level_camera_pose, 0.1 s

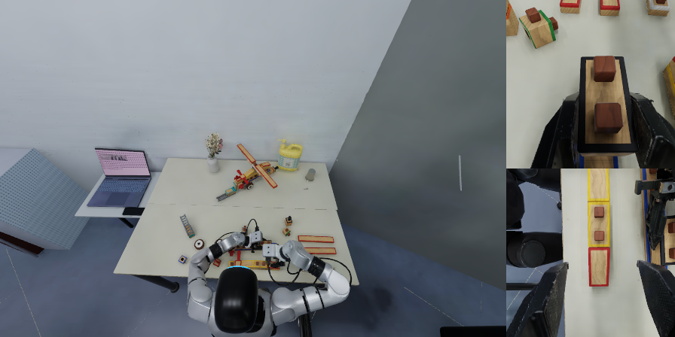R 78 915 244, -44 90 2, 5 1 100, 51. L 58 1014 341, 87 50 2, 3 -2 -100, 31. Camera 1066, 0 76 65, 100 1 0
R519729311456590502505501600051 L515754335587550502503498400031

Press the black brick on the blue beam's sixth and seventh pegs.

R519729311456590502505500600052 L514755336586551502503499400000
